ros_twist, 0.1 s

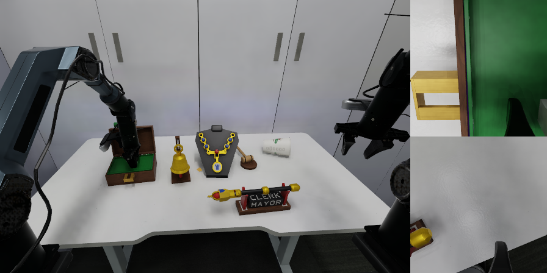R 232 -397 221, 23 -9 -97, -36 -93 0, 48. L 443 272 60, 0 1 -100, 99 11 0, 37. Camera -175 34 505, 87 -5 -48, -6 -100 0

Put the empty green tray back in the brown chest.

right_twist: {linear: {x: 0.000, y: 0.000, z: 0.000}, angular: {x: 0.00, y: 0.00, z: 0.00}}
right_gripper: {position: 0.048}
left_twist: {linear: {x: -0.008, y: -0.001, z: 0.035}, angular: {x: 0.00, y: 0.00, z: 0.00}}
left_gripper: {position: 0.038}
